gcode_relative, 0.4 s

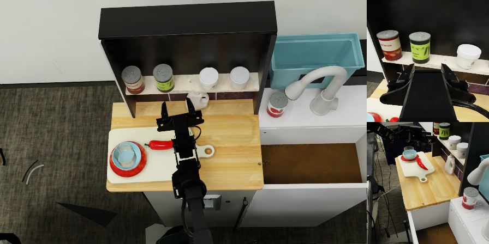R 363 70 158, 95 18 -23, 19 -98 1, 46. Camera -1 0 937, 39 7 -92, 1 -100 -7

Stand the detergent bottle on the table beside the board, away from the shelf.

G91 G1 X15.4 Y-22.6 Z-28.1 A0.6 B-5.7 C-3.8 S36.7
